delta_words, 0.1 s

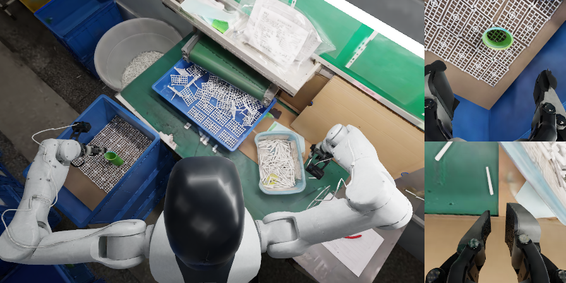R 455 1025 256, -3 100 -2, -79 -1 62, 16. L -571 1029 292, 1 96 27, 100 0 -4, 91. Camera 1124, -1 95 31, 100 2 0

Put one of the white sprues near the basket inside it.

R right 18 down 31 tipnear 1 open 1 L right 0 open 1
